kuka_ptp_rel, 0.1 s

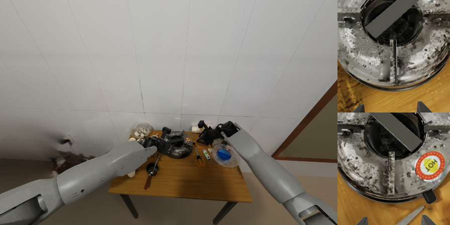R joints -30 -30 31 82 -2 -40 53, 688 -128 163, 33 58 -74, 87 -50 0, 39. L joints 45 45 -68 -100 76 38 -25, 635 80 163, 58 -34 -74, -51 -86 0, 39. Torso joints -322. Base. Camera 153 59 796, 79 1 -62, 1 -100 0

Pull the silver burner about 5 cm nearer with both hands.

END
